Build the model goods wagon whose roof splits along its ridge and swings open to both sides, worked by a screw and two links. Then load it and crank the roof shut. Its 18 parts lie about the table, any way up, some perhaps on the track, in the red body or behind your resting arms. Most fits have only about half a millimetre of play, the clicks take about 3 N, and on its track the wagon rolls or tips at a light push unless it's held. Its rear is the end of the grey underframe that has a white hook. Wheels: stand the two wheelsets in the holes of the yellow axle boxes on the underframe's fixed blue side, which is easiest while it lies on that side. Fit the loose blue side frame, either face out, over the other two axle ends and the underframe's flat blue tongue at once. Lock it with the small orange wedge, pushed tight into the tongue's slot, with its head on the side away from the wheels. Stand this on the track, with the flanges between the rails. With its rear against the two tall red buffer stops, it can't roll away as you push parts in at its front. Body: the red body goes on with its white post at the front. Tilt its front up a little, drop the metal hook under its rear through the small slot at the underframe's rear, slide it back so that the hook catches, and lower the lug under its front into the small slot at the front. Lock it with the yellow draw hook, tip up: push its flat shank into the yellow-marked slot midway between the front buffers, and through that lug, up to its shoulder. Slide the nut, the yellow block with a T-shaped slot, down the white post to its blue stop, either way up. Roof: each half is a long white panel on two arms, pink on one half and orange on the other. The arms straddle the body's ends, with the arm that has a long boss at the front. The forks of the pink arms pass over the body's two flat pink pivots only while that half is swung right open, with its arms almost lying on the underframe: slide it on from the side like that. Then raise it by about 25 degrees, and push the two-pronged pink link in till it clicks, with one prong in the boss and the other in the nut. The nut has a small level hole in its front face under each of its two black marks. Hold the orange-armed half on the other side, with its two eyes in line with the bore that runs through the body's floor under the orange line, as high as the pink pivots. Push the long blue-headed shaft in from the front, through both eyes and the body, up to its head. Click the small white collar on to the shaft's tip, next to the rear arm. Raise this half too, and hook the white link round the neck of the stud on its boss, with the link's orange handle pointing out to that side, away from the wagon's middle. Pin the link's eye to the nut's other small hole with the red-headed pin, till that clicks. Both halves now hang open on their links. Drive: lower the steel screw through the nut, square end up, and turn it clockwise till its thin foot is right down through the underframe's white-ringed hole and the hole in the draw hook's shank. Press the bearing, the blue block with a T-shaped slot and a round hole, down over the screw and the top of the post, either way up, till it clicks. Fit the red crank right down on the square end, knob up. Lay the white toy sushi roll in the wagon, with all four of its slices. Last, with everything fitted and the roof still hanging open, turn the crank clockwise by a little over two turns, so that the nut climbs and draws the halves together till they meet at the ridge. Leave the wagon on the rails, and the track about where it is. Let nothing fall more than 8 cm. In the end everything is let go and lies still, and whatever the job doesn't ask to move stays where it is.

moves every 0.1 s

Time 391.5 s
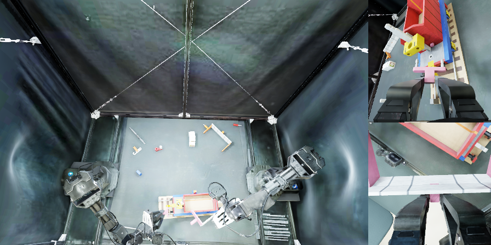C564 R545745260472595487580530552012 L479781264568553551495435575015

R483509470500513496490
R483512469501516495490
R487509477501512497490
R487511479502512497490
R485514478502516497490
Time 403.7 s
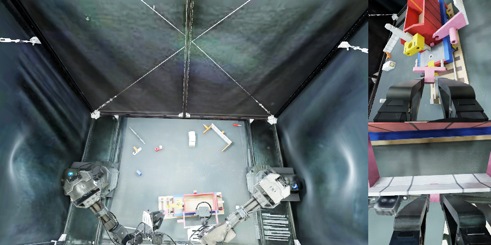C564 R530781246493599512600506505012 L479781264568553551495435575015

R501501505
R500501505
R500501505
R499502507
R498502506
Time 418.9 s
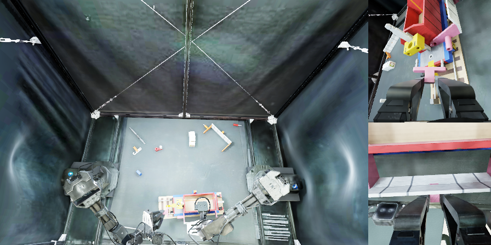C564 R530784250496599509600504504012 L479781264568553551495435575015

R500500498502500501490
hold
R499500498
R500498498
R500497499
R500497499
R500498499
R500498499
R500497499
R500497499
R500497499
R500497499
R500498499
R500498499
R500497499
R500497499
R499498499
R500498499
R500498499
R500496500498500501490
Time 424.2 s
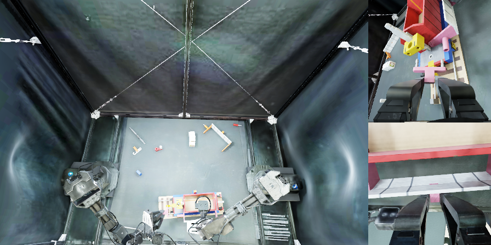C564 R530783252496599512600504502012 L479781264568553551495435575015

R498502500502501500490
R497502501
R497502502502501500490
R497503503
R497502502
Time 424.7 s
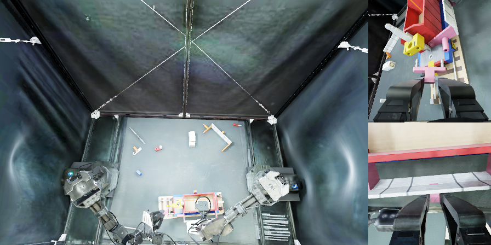C564 R530784252496599513600504501012 L479781264568553551495435575015

R498501501
R499500501
hold
R499501501
hold
R498501500
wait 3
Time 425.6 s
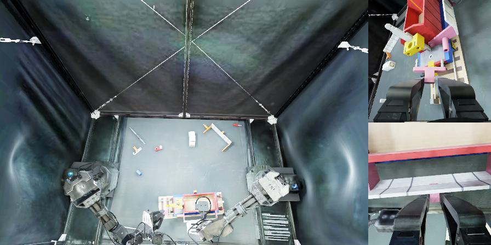C564 R530784252496599514600504501012 L479781264568553551495435575015

hold
R498500501
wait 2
R500495502495499500490
R501491502491498500490
R501490503489498500490
R502489503488497500490
R501489503488497500490
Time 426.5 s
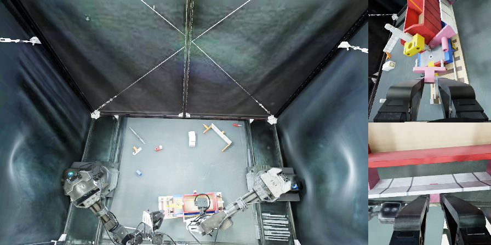C564 R530782253496600504600504502012 L479781264568553551495435575015

R501489504488497501490
R502490504489498500490
R502490504489498500490
R502490504488499500490
R501490504488499500490
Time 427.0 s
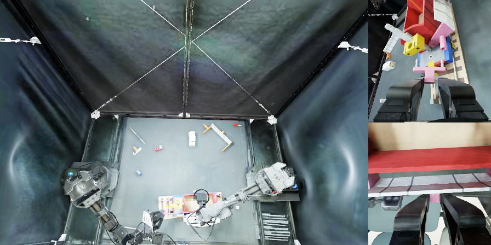C564 R530779255497599485600504503012 L479781264568553551495435575015

R501490504489500500490
R501490505489500500490
R502491505488500500490
R502490505488499500490
R501493504492499500490
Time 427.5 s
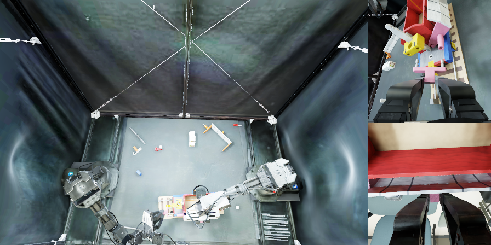C564 R529776257498595470600503503012 L479781264568553551495435575015

R501495503496500501490
R501498502
R501499502
hold
R501499501
R501499501
R501499501
R501499502
R501499502
R501499502
R501499502
hold
R501499502
R501499502
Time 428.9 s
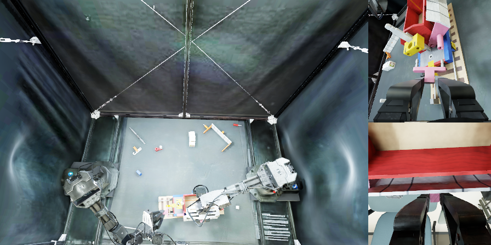C564 R529776257498595468600503503012 L479781264568553551495435575015

hold
hold
L504501499
L507501499
L509502499
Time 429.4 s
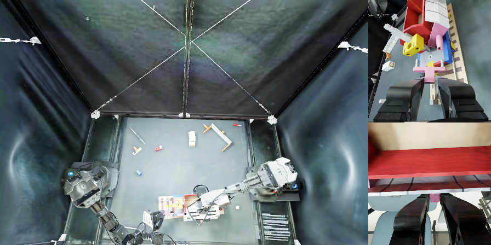C564 R530776258497594467600504503012 L480781263568553551495435576015

L509502500
L509500500
L509500499
L510500500500499500490
L509501500
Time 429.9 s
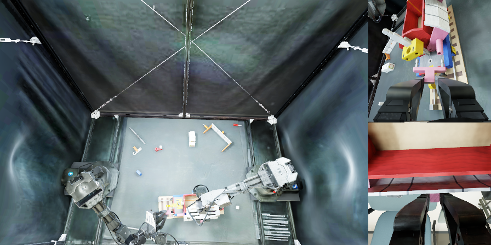C564 R530776258497594467600504503012 L483781264568553551495435576015

L507501501
L504501500
L501500500
L500500500
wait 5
L503500500
L506501500
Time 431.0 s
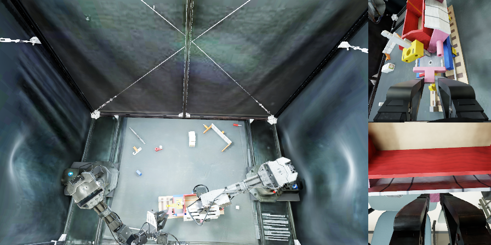C564 R530776258497594467600504503012 L484781264567553551494435576015

L507502501
L507502501
L507502500
L507502500
L506502500
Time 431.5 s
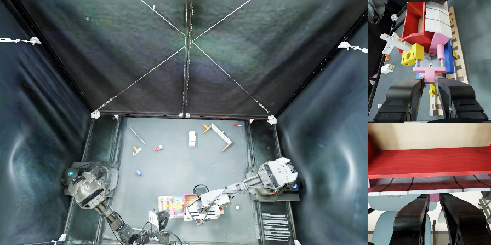C564 R530776258497594467600504503012 L486781264567554551494435576015

L506502500
L507502501
L507502501
L506502500
L504503500
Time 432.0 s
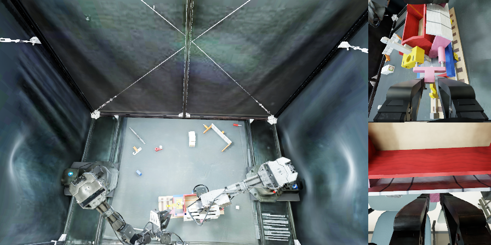C564 R530776258497594467600504503012 L488781264567553552494435576015

L501502500
L500501500
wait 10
L502502500500499500490
L504502501
L505502500
L506502500
L505502500
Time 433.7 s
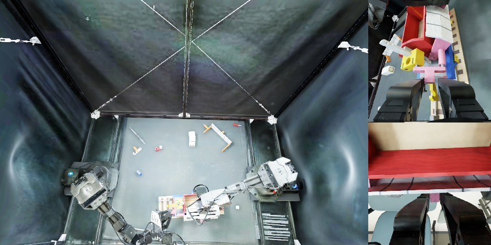C564 R530776258497595467600504503012 L489781264567553552493434575015

L505501500
L505502500500501500490
L505502501
L505502500
L505502500
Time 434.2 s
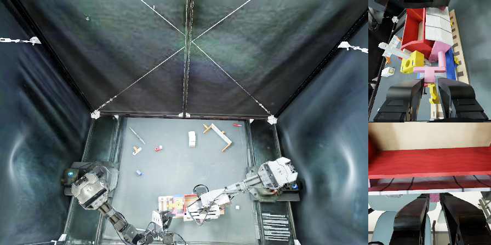C564 R530776258497595467600504503012 L490781264567553552494434575015

L504502500
L504501500
L503500501
L501500501
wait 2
L502500501
L502499501
L502500501
L502500501
L502499501
L502499501
hold
L502500501
L502499501
hold
L502499501
hold
L502499501
R500500499500500499519 L502500501499499500514
R500500499500500499519 L502499501499499500514
R500500498500499500515 L502499500499499500512
R502501495
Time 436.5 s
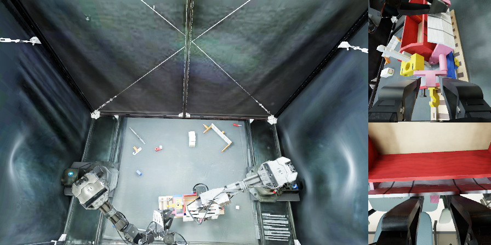C564 R529776259497595468600504502029 L491781265567553551494434575027

R503501495
R503501495
R503500494
R503491498 L492495494
R502481501 L486490489
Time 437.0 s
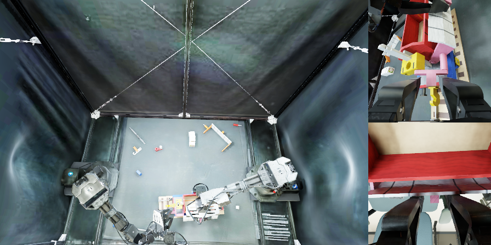C564 R529775260497595468600504502029 L490781265566553553493434575027

R502474503 L482485485
R502470502 L480481480498502499500
R505466506499500501500 L476480480491504497500
R508463511499502503500 L472482481485505496500
R508472507499501503500 L478488488487504497500
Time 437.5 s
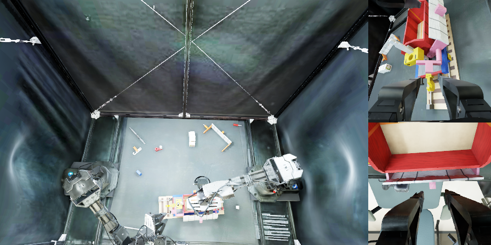C564 R529763266494595468600506499029 L482775258569556545495442581027

R511479513499501503500 L475494490488505498500
R516484518499502504500 L471499491488506499500
R518484524499502504500 L468500489487507499500
R518488527500503504500 L465503489487507500500
R519492528500503503500 L463506489487507501500
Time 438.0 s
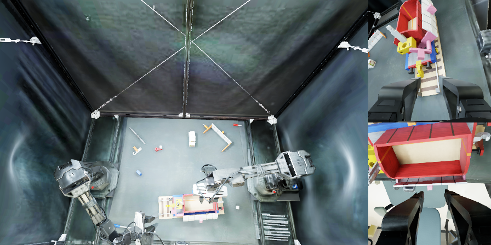C564 R535756279485594469599513491029 L471776255573562528500458591027

R519495527500503503500 L462508489488508502500
R518497529501504503500 L462511490489508503500
R518499529501504503500 L462513491489508504500
R517501528501504502500 L464513491490507504500
R517503529501505501500 L464517492491507504500
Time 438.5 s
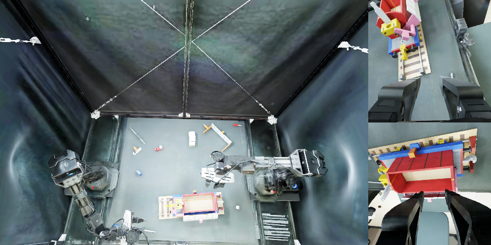C564 R541754294476593473597520483029 L458779251572568511510474596027

R517504530501506501500 L463519492491506505500
R516505528501507500500 L464520493491506506500
R516506529500507500500 L465522494491505507500
R516507529500507500500 L466525494491503508500
R515508529500508499500 L468526495492503509500
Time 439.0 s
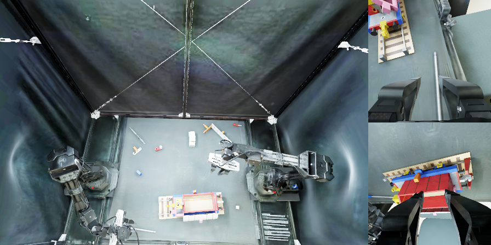C564 R549754312469593480592523468029 L443788248566575495518492598027

R514508529500508499500 L474527497492500509500
R514510529500508499500 L479528498492497510500
R514510528500508498500 L482529500493495510500
R514511528500508498500 L487522502497497507500
R513512529500508498500 L492514505500499504500
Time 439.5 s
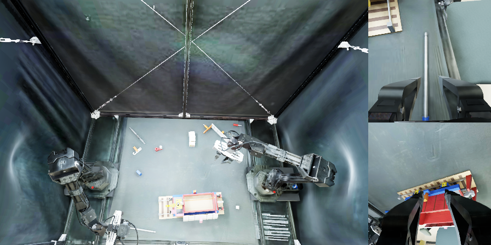C564 R556757327466593488585524453029 L437796245557581487514506599027

R513513529499508497500 L496508506
R512514529498508497500 L496508506
R512516529498508496500 L496507506
R511516528498507496500 L497507507
R511517528497506496500 L497507506
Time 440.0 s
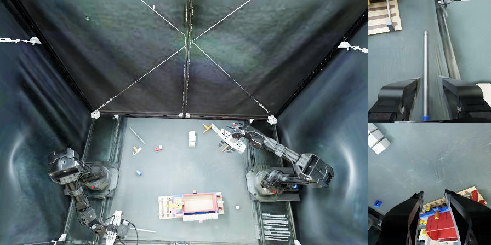C564 R563761342468594493577522440029 L437797245557581487514506599027

R509518529497506497500 L497507506
R508516530497506497500 L497507506
R506515530497505497500 L497507507
R506516531497504497500 L497507507
R505516530497504498500 L497507507
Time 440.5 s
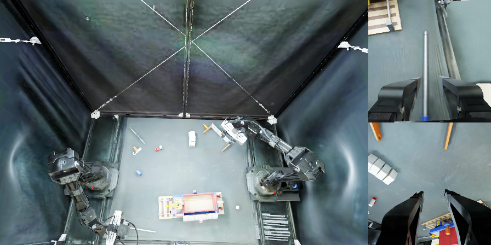C564 R569767357472596494570517431029 L437797245557581487514506599027

R504518530497503498500 L497507506
R504520530497502498500 L497507507
R503520529497502498500 L497506506
R502522528497501498500 L497506506
R501524527496500498500 L497506506
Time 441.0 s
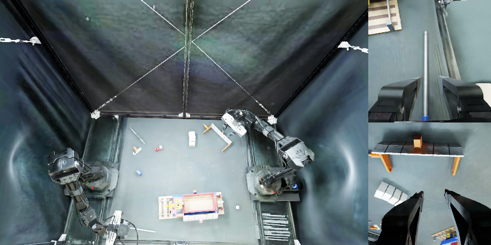C564 R574776371475596493566512426029 L437797245557581487514506599027

R500523525496500498500 L497506506
R498516516497499499500 L497507506
R496515510497499499505 L498505504
R494515508497499499505 L498505505
R493514508497499499500 L498505505
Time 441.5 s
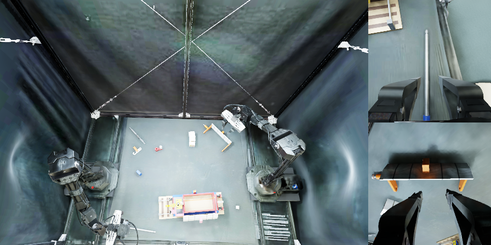C564 R576783380477597490564507423033 L436797246557581488514505599027

R494512506497499500500 L498505504
R494510504 L498505504
R493508502498498500500 L498504504
R492508502 L498504504
R492507501498498500500 L498504504
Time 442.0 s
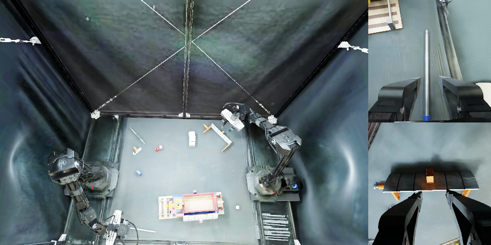C564 R577787383478597488563505422033 L436797246557581488514505599027

R492507502 L498505504
R493506501498498500500 L498504503
R493504499 L498504504
R492502497 L498504503
R491500496 L498503503
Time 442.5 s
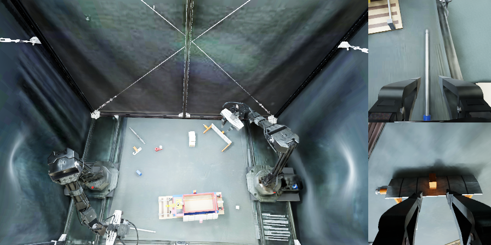C564 R577789385478597487562504422033 L436797246557581488514505599027

R491500496 L498503503
R491500495 L498504504
R492500496 L498504503
R492501495 L498504503
R491500495 L498504504
R492501495 L498503503
R492500496 L498504504
R491500495 L498504503
R491500495 L498504503
R492500496 L498503503
R492500496 L498504504
R492501495 L498504504
R491500495 L498504503
R491500495 L498504504
R492500496 L498504503
R491507494 L500509505
R490514491498498500500 L503516507503500501500
R491518490497497500500 L505517506
R491519488497497500500 L506516506
R490518487498497500500 L506514502501500500500
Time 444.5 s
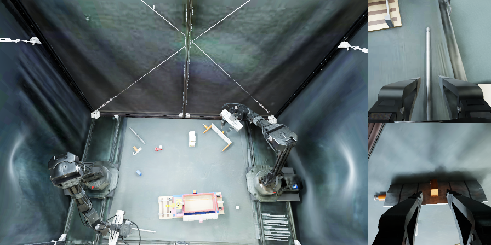C564 R577793385478597487562504422033 L438802246556582488514505599027

R491517488498497500500 L507512499
R490517488498497500500 L507512499
R489516487498497500500 L508510499
R489512487498497500500 L506507499
R489510488498496500500 L505506499
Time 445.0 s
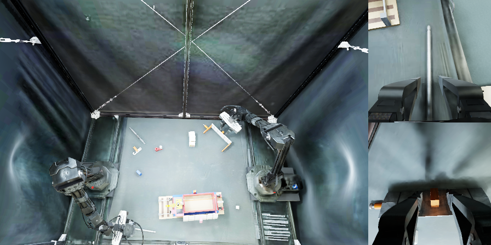C564 R577798385478597488562504421033 L441806247556582489514504599027

R490511488498496500500 L504506499
R490512487497497500500 L504507499
R490509487498497500500 L504506500
R490506488498497500500 L503503499
R490504488498497500500 L502502500
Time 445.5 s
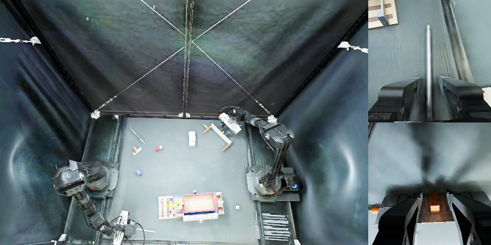C564 R576801384478597488562504421033 L442808246556582489514504599027

R490501490498497500500 L501500501
R490499492499497501500 L499500502
R490499492499497501500 L499500502
R490500492499497501500
R490499492499497500500 L499500502
R491500491498497500500 L499500502
R491499492499497500500
R490500492499497501500
R490500493499497501500
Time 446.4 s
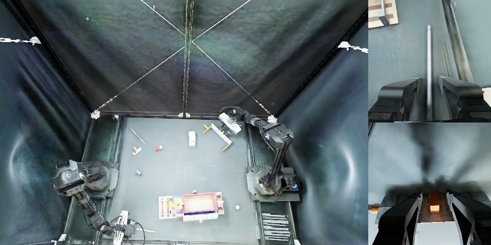C564 R576801384478597488562504421033 L442808247556582489513504599027

R490500492
R490499492499497500500
R491499493499497500500
R491499493499497500500
R490499493499497501500
R490500492499497501500
R490499493
R490500492499497500500
R490499492
R490500492499497501500
R490499493499497501500
R490500492
R490499492
R491500492499497500500
R489498490 L502502499
R488497488 L504503497
R487498488 L504503497
R487497488 L503503497
R488498488 L502502498
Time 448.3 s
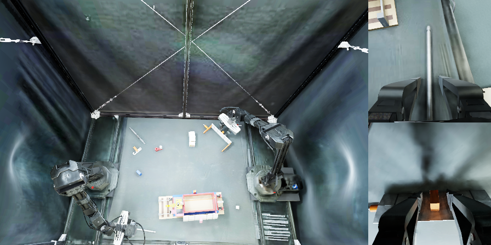C564 R576801383478597488562504422033 L442808246557582489515504599028

R490498489 L501501500
R490499491
R491500492
R491500492499498501466 L501501499499499500472
R491500492499498500466 L501502499499499500472
R491500491498498500480 L501501500499499500485
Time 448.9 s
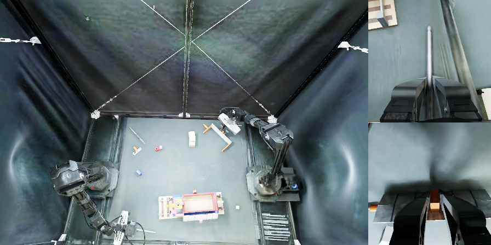C564 R575801383478597488562504422012 L442808246557582488514504599007

R491500491498497500489 L501502501500499500494
R491500491498497500489 L500502501500499501494
R491499492499498501489 L500502502501500501494
R491499493 L500502501
R491500492
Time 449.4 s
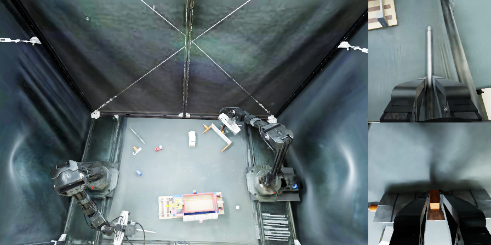C564 R575801383478597488562504422012 L442808246556582488514504599007

R491499492
R491500491498497500490
R491499491
R491500491
R491500492
R491500493
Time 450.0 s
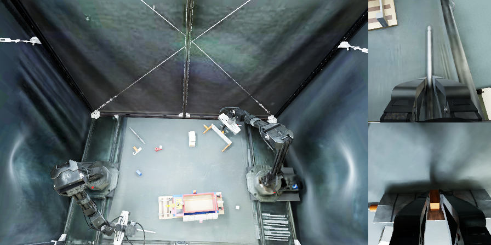C564 R575801383478597487562504422012 L442808246556582488514504599007

R491499493
R490499494
R491500493
R491500493
R490499494
R490500493
R491500493
R491500493
R491500493
R491500493
R491500493
R491488493 L500490501
R491476493 L499479501
R488464492501497501490 L500470504
R486458492502496502490 L501463504497499498494
R482459483503493503490 L504467511496498498494
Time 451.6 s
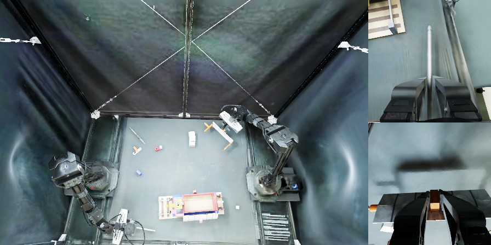C564 R576792382478597487562504422012 L442801248556582490514503599007

R476462475505490503490 L505472516497497498494
R473465471505489503490 L505478522498497499494
R472472465504488503490 L505482524499497499494
R472476462503487502490 L506485526499496499494
R471478461502486502490 L507487526499495499494
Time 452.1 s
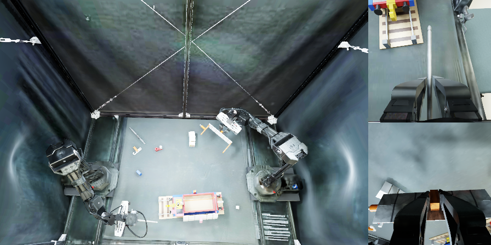C564 R567777373475597493572513432012 L446791258558581491508505600007

R469481460502485501490 L508488526500495499494
R469485459501484501490 L509489527500494499494
R469487459501484501490 L509491528500493500494
R469490458500484501490 L510492527500493500494
R469491457500483500490 L511492527500493500494
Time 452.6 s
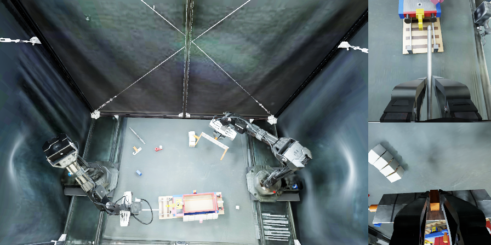C564 R557771362476597492583516447012 L450787268558581496499505600007

R469492458500483500490 L510493526501492500494
R468493458500483500490 L506496518500495499494
R467494458500483500490 L502498507
R468495458499483499490
R469500457499484499490 L499498499
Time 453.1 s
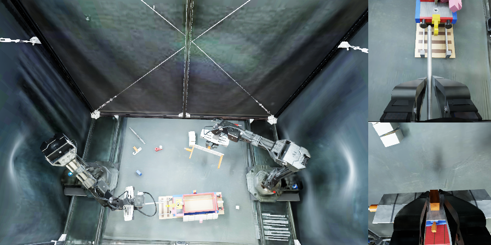C564 R544769347479597487593516468012 L453786275558581501491505599007

R470504455498484498490
R472505456498484497490
R473508455498484496490
R475511455498484496490
R478511457498485496490
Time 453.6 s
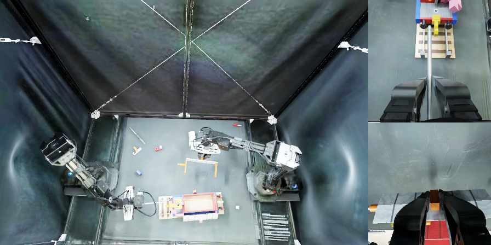C564 R533772333486597482598511487012 L453786275559581501491505599007

R483507467499489497490
R487507471498491497490
R489508473498492498490
R491509473498493498490
R491507473499493498490
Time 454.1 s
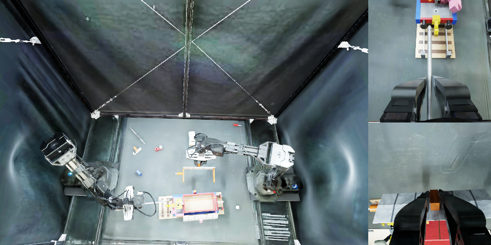C564 R529775326492598480600507496012 L453786275559581501491505599007

R492506476499493498490
R492505479499494498490
R493504480499495499490
R494504480498495499490
R495504479498495498490
